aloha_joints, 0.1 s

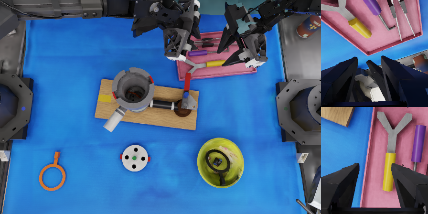R joints -45 -8 45 41 50 -86, 141 -190 102, -21 47 -86, 96 26 -9, 37. L joints 20 29 -10 -16 37 -131, 173 -106 122, 3 -58 -81, 95 -24 21, 25. Camera -129 7 668, 21 -3 -98, 1 -100 3
[0.351, 0.508, -0.174, -0.288, 0.639, -2.295, 0.37, -0.794, -0.133, 0.784, 0.724, 0.866, -1.500, 0.56]

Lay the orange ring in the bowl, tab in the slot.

[0.350, 0.477, -0.171, -0.278, 0.676, -2.237, 0.37, -0.771, -0.109, 0.816, 0.736, 0.763, -1.506, 0.55]
